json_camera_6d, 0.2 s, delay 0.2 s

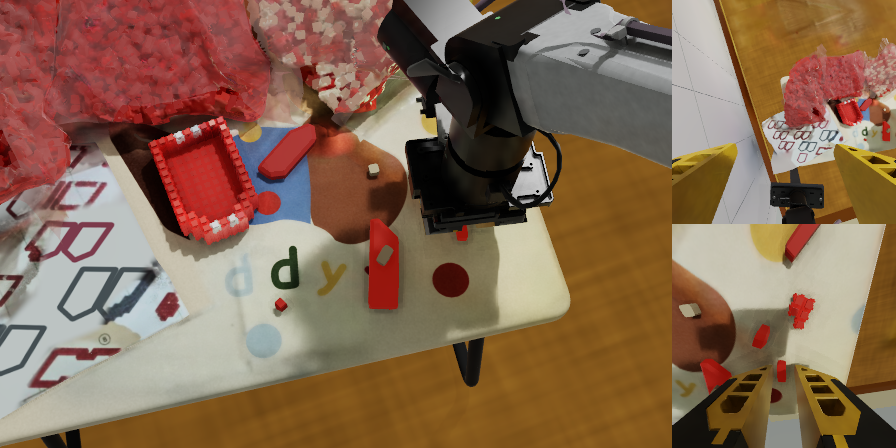R 107 -6 751, 0 39 92, 99 -12 5, 20. L -361 -101 460, -4 -10 99, 100 -2 3, 94. Camera 703, 1 -39 -92
{"right": {"position": [0.107, -0.006, 0.751], "rotation": [-0.129, -0.914, 0.385, 0.992, -0.120, 0.048], "gripper": 0.020}, "left": {"position": [-0.361, -0.101, 0.460], "rotation": [-0.013, -0.995, -0.103, 0.999, -0.017, 0.035], "gripper": 0.094}}

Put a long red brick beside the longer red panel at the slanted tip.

{"right": {"position": [0.105, -0.005, 0.750], "rotation": [-0.108, -0.913, 0.394, 0.994, -0.094, 0.055], "gripper": 0.020}, "left": {"position": [-0.361, -0.101, 0.460], "rotation": [-0.013, -0.995, -0.103, 0.999, -0.017, 0.035], "gripper": 0.094}}
